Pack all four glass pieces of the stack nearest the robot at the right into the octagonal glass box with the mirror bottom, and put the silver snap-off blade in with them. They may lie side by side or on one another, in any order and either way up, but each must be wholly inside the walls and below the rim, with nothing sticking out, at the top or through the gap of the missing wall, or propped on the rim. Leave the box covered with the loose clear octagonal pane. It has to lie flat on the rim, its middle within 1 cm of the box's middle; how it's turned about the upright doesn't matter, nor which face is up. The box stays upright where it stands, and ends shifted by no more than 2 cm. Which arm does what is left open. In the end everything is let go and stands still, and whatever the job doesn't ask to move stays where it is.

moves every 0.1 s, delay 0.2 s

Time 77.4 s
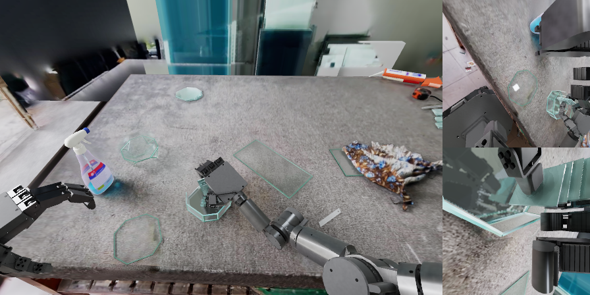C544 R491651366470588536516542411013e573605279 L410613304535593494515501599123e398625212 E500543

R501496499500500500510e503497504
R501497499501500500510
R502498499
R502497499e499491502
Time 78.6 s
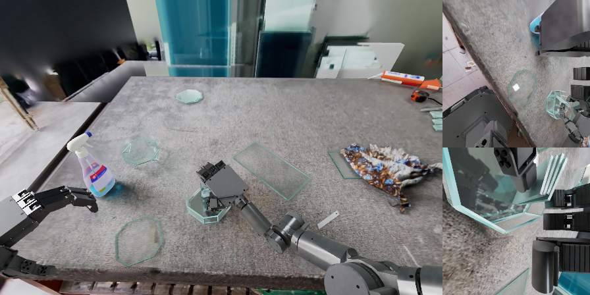C543 R487660364470588536516542411023e569613277 L405622303535594494515501599123e395631211 E500543

R502498499500500500509e502496503
R502498498500500500509e502492505
R501496499
R501498498
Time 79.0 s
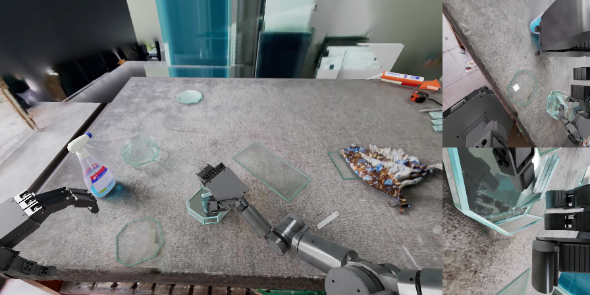C544 R490660363470588536516542411031e571613277 L407623303535593494515501599123e398630210 E500543

R501498498
R501498498
R501497499
R501497499
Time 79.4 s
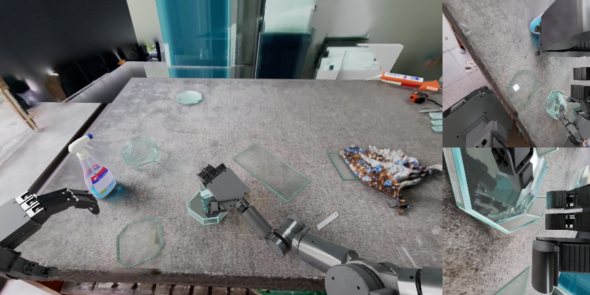C544 R490660362470588536516542411031e571613277 L407624303535594494515501599123e399630210 E500543

R501497498
R502498498500500500508
R502498499500500500508
R501498499
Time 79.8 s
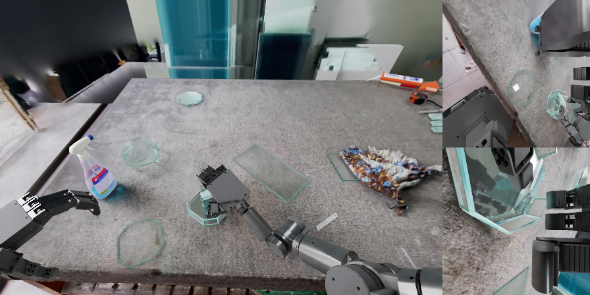C543 R494656363469588536516543411035e576608279 L411620304535593494515501599123e404625211 E500543

R501497498
R502497498
R502497499e501503493
R501496500e500508483
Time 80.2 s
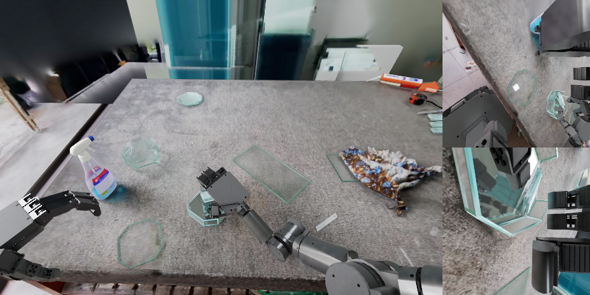C543 R494658361470588536517542411038e576608280 L411621304535593494515501599123e404625211 E500543

R501500496
R502498498
R501497498
R501497499500500500508
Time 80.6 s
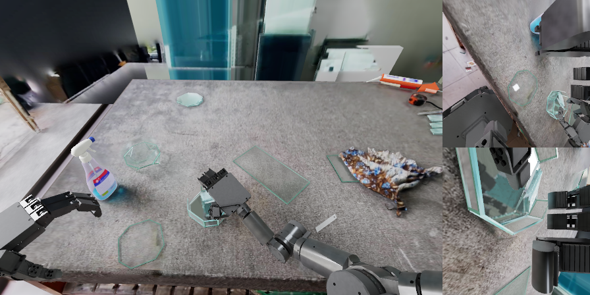C543 R490665363470588536516542411038e572616279 L406630306535594494515501599123e400632213 E500543

R501498499500500500508
R501497499500500500505
R501497498
R502497498
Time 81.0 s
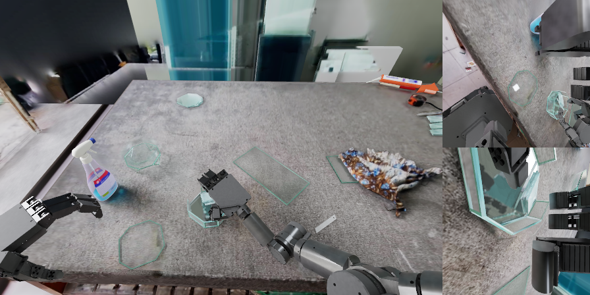C543 R490666362469588536516542411045e572616279 L406631306535593494515501599123e401632213 E500543

R502497499
R501497499
R501498499
R501497499
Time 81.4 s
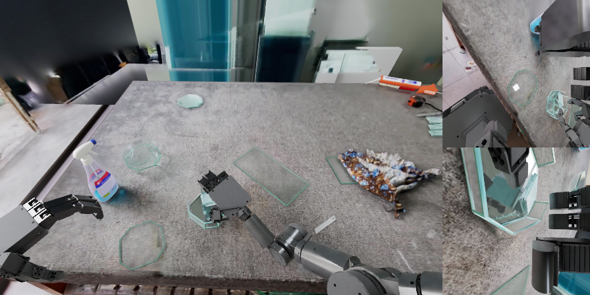C544 R492662352469588536516542411045e574612270 L408628297535594494515501599123e403627204 E500543

R501497499
R501497499
R501498499e501500495
R501496500e501503492
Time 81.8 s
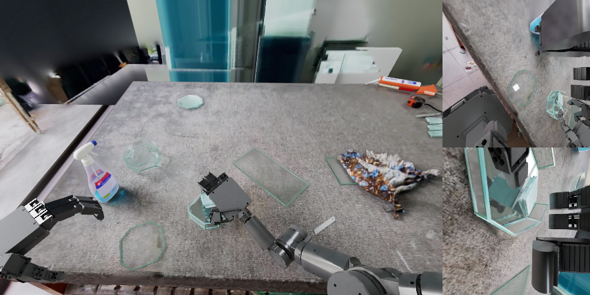C544 R493663350469588536516542411045e574612269 L408629297535593494515501599123e404627203 E500543

R501498499
R501497500
R501496500
R501496500
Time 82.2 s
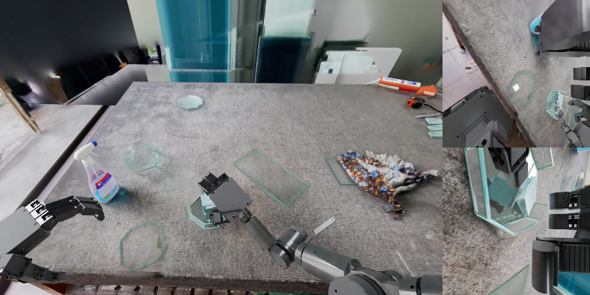C544 R493663350469588536516543411046e575613268 L408630297535594494515501599123e404627203 E500543

R501496499
R501496500
R501496500
R501496500
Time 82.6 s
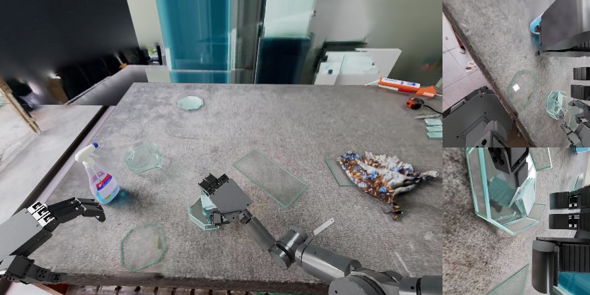C543 R491665355469588536516542411046e573615273 L406633302535593494515501599123e403629208 E500543

R501496500
R501497499
R501496500
R501496500
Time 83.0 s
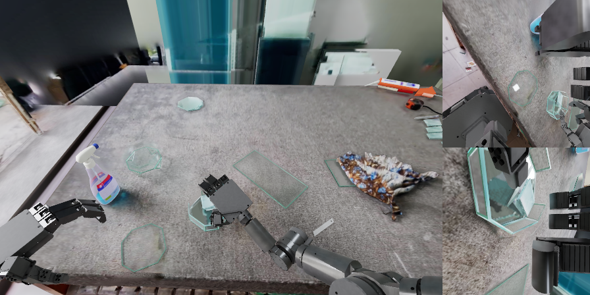C543 R492665357470588536516542411046e573614275 L407633306535594494516501599123e403628212 E500543

R501496500
R501497499
R501496500
R501497500e500494505
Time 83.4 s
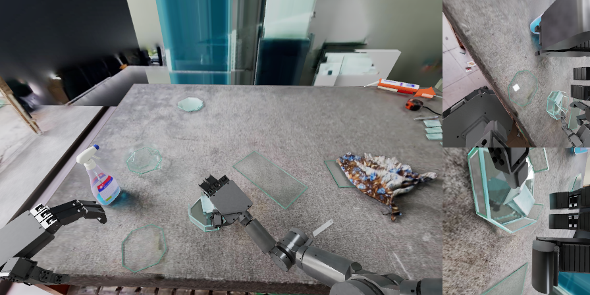C543 R493665357470588537515543411046e574615275 L407634306535594494516501599123e404627212 E500543

R501497499e500486512
R500493501
R501495502
R501496501
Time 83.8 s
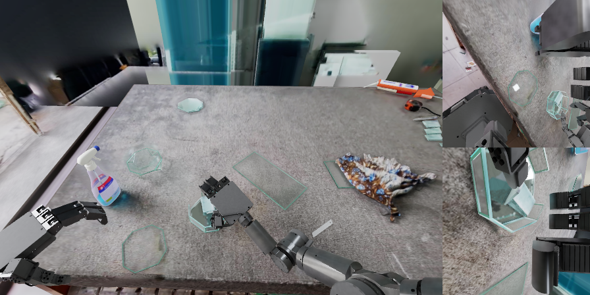C543 R494666355470588536515542411046e575615273 L408637304535594493516501599123e405628210 E500543

R501496500
R501496500
R501496500
R500496500
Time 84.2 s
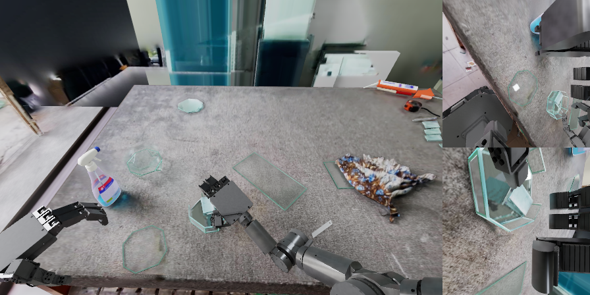C543 R494666355470588536515542411046e575616273 L408638304535594493516501599123e405628210 E500543

R500496500
R501496500e500494502
R502498499e498484513
R500497498
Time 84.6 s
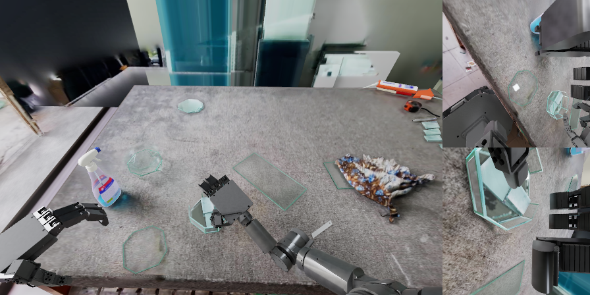C543 R494666355470588537515542411046e575618270 L408638304535594493516501599123e405628210 E500543

R500495501
R501498500e500506486
R501497500e499503491
R501497500
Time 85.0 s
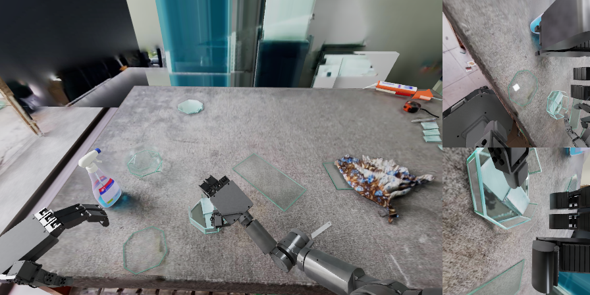C543 R494667357469588536516542411046e577620272 L408641305535593494515501599123e407630212 E500543

R501497500
R501497500
R501496500
R501497500
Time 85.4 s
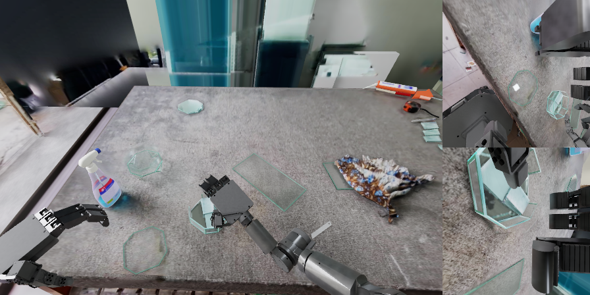C543 R494666357470588536516543411046e577622269 L408641305535593494515501599123e407630212 E500543

R501497500
R500496500
R500496500
R501497500
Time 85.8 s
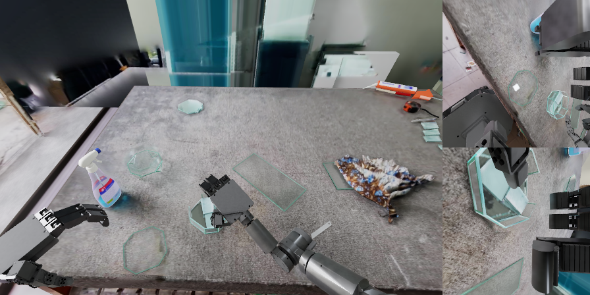C543 R494665356470588537516543411046e577623267 L408641305535593494515501599123e407630212 E500543

R501497500
R501496501
R501496501
R501497500
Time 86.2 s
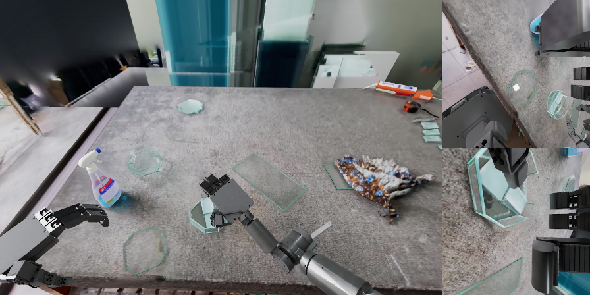C543 R494664356470588536516543411046e578624265 L408641305535593494515501599123e407630212 E500543

R501497500
R500497500
R500496500
R501496500
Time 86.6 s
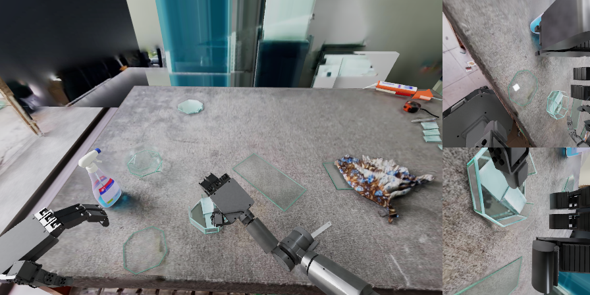C543 R494663356470588537516543411046e578625264 L408641305535593494515501599123e407630212 E500543

R501498501
hold
hold
hold
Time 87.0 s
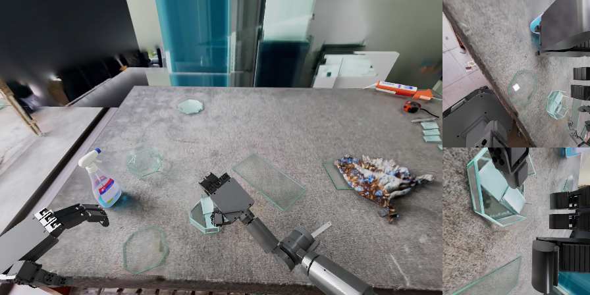C543 R494662356470588536516542411046e579625263 L408641305535593494515501599123e407630212 E500543

hold
R506497500500502500514 L504500504
R511496499499503501514 L509501508
R513497498499503501507 L510502510
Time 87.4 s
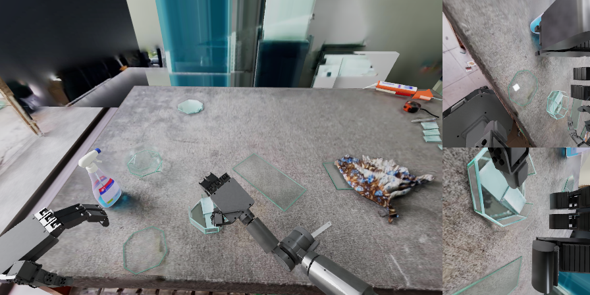C543 R494662356470588537516542411049e579625263 L408641305535593493515501599123e407630212 E500543

R514497499499503501500 L510501510
R514497499499504501500 L510501510500499500500e503499499
R514497499499504501500 L510501511e504498499
R513496499498503501500 L510501510
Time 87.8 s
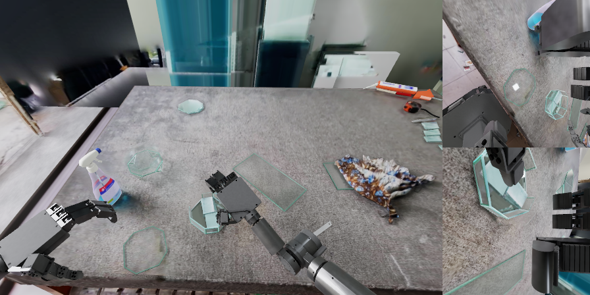C543 R501660356470588537510541409058e581628257 L413642310535593494514501599123e410630214 E500543

R512497499499503501500e498502486 L508501509
R512497499499503501512e497501486 L508501509500499500500
R512497499499504500512 L510501510
R513496499499504500506 L510501510
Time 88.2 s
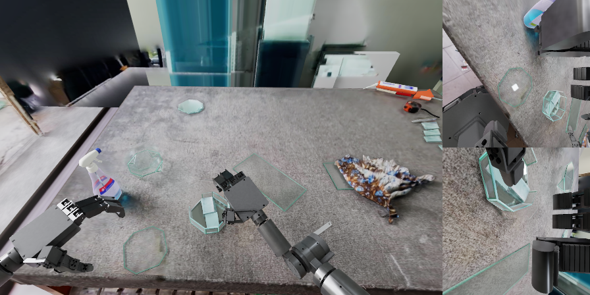C543 R506659355470588536505539408064e582629251 L417643314535593494514502599123e412630215 E500543

R514497499499503501500 L509501510500499500500
R513497499499503501500 L509501510
R513497499499504501500 L510501510
R513497499499504501500 L510501510
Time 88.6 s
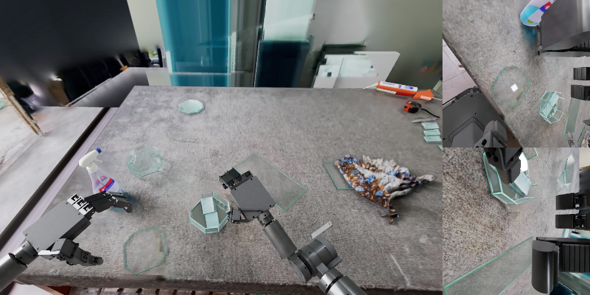C543 R511658356472589537500539408069e582630247 L420644318535593494513502599123e415630218 E500543

R512496499499503501500 L509501509500499500500
R512496499499503501511 L509501510
R513498499498503501511 L509501510
R513498499498503501505 L510500510
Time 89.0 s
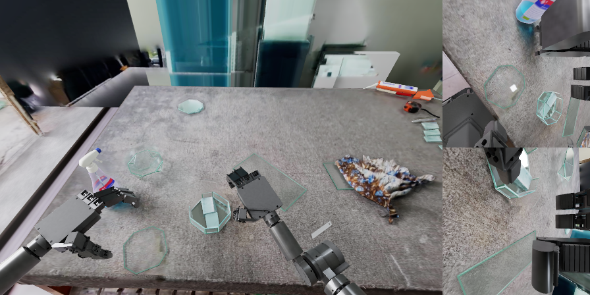C543 R516657355472589537495537407072e583630243 L424644322535594494512502599123e418630220 E500543

R513498499499504501500e496498489 L510501510501499500500
R513498499499504501500e495498489 L510501510
R513498499499503501500 L510501510
R514497499499503501500 L510501511500499500500
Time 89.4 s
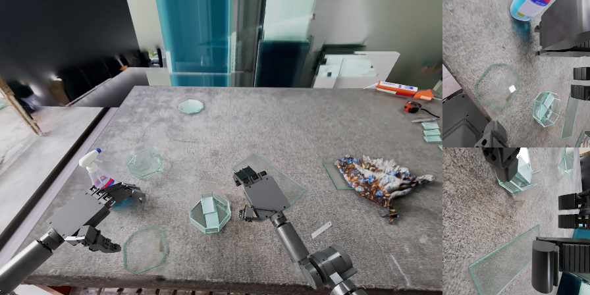C543 R522656355473589536489535407078e583631239 L428645326535594495511501599123e422630223 E500543

R512498499499503500500 L508501509
R512499499499503501510 L508501509
R513500499499504501510 L509501510
R513500499499504501505 L510501510500499500500
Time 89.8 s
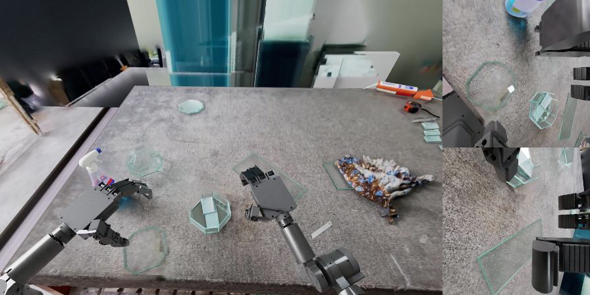C543 R527655354473589536485534407080e583631236 L432646330535594496510501599123e425629225 E500543

R513499499499503501500 L510501510
R513499499499503501500 L510501510
R513500499499504501500 L510501510
R513500499499504501500 L510501510500499500500
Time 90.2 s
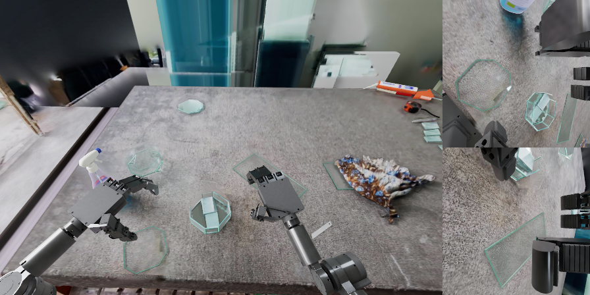C543 R532655354474589537480532407086e583630233 L436647334535594496509501600123e428628228 E500543

R512499500499503501500 L509500509
R512500500499503501509 L509500509
R513501499499503501509e494497494 L509501510
R513502499499503501500 L510501510500499500500
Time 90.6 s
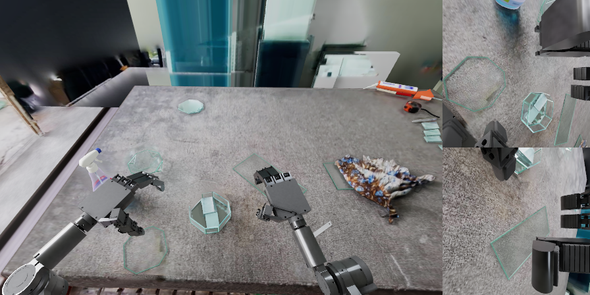C543 R538656354475590536474530408090e582630230 L441647339535594496508501600123e431627231 E500543

R513502499499504500500 L510501511
R513501499498504501500 L510501510
R513501499499504501500 L510501510
R513502499499503501500 L510501510500499500500
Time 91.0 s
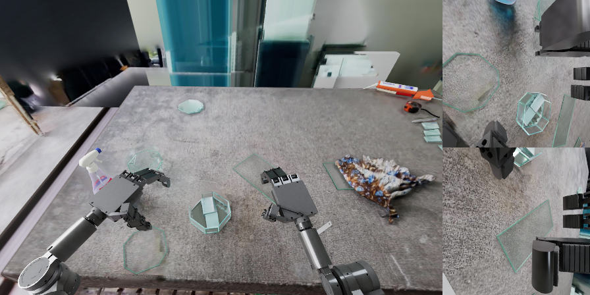C543 R544657354475590536469528409093e580629228 L445648343535594497508501600123e434626234 E500543

R512501500499503501500 L508500509
R512501500499503501507 L509501509
R512502499499503501507 L509501510
R513503499499504501500 L510501510500499500500
